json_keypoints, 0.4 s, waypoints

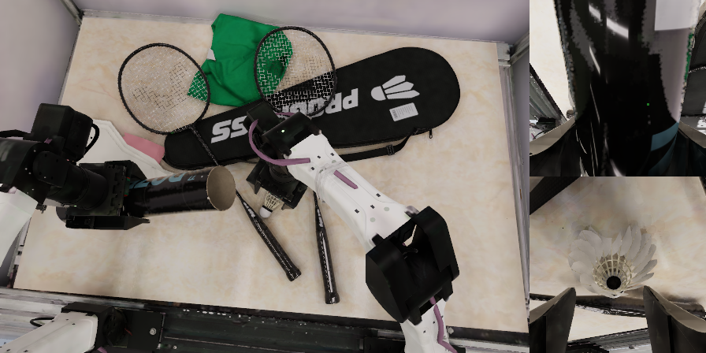R 301 6 46, -4 2 -100, -44 -90 0, 62. L 238 243 168, 1 -15 -99, 100 9 -1, 62. Camera 149 3 776, 25 3 -97, 10 -99 -1
{"right": {"points": [304.9, 4.2, 165.8, 318.8, 43.0, 45.8, 282.7, -30.8, 45.9]}, "left": {"points": [237.3, 261.3, 286.4, 278.7, 246.5, 167.5, 197.3, 239.5, 168.1]}}

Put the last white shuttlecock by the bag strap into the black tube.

{"right": {"points": [305.0, 3.1, 137.9, 317.4, 41.5, 17.7, 282.7, -32.7, 18.3]}, "left": {"points": [237.3, 261.3, 286.4, 258.1, 244.7, 167.7, 217.9, 241.2, 168.0]}}
